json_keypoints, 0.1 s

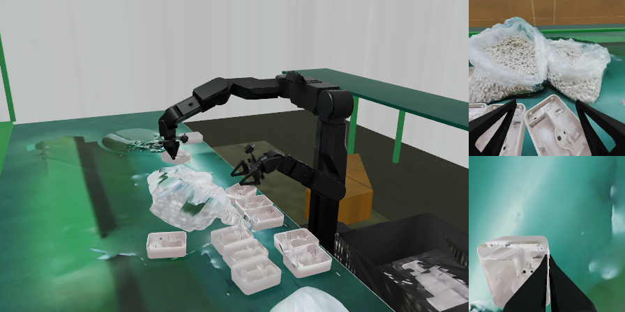R 606 -210 61, -10 17 -98, 81 58 2, 2. L 445 227 103, 93 0 -37, -1 -100 -3, 99. Camera 998 1680 765, -33 -88 -34, -94 35 0
{"right": {"points": [617.9, -230.1, 179.0, 597.3, -216.2, 61.1, 615.1, -203.5, 61.5]}, "left": {"points": [333.5, 226.9, 146.9, 444.2, 167.2, 100.8, 445.8, 286.3, 104.4]}}

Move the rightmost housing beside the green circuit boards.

{"right": {"points": [618.9, -246.6, 179.0, 597.9, -238.3, 60.8, 612.2, -224.3, 60.9]}}
